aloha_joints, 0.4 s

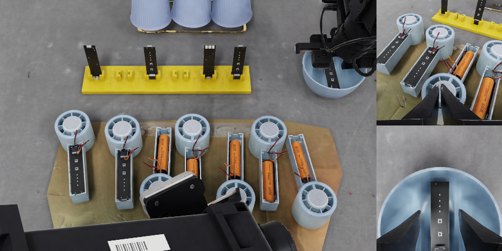R joints 5 142 134 -61 1 4, 566 -265 52, 33 1 -94, 1 -100 0, 39. L joints -65 118 84 -65 -62 -102, 283 40 94, 77 44 -47, 49 -87 -1, 0. Camera 2 -1 700, 55 1 -83, 1 -100 0
[-1.143, 2.066, 1.459, -1.134, -1.088, -1.774, 0.00, 0.080, 2.483, 2.347, -1.060, 0.019, 0.064, 0.44]

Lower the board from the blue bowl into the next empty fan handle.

[-1.143, 2.066, 1.459, -1.134, -1.088, -1.774, 0.00, 0.078, 2.494, 2.318, -1.004, 0.017, 0.070, 0.11]
